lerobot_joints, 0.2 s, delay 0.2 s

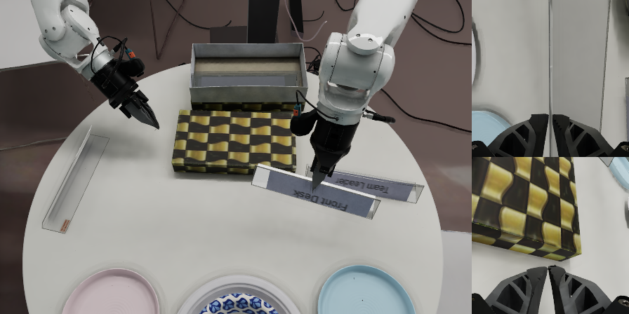R joints -32 -16 -2 -85 15 -24 21, 459 -268 76, 48 61 -63, 82 -5 57, 0. L joints 22 -76 -21 -49 24 13 -61, 638 68 115, 40 -14 -90, -85 30 -43, 2. Camera 964 -94 803, -50 1 -87, 2 100 0
{"right_j1.pos": -32.4, "right_j2.pos": -16.1, "right_j3.pos": -2.3, "right_j4.pos": -84.6, "right_j5.pos": 14.8, "right_j6.pos": -24.2, "right_j7.pos": 20.6, "right_grip.pos": 0, "left_j1.pos": 21.8, "left_j2.pos": -75.7, "left_j3.pos": -20.8, "left_j4.pos": -49.1, "left_j5.pos": 24.2, "left_j6.pos": 12.8, "left_j7.pos": -60.9, "left_grip.pos": 2}

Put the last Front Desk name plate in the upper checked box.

{"right_j1.pos": -32.4, "right_j2.pos": -16.1, "right_j3.pos": -2.3, "right_j4.pos": -84.6, "right_j5.pos": 14.8, "right_j6.pos": -24.2, "right_j7.pos": 20.6, "right_grip.pos": 0, "left_j1.pos": 22.2, "left_j2.pos": -67.6, "left_j3.pos": -19.9, "left_j4.pos": -62.9, "left_j5.pos": 22.5, "left_j6.pos": 0.1, "left_j7.pos": -64.1, "left_grip.pos": 0}
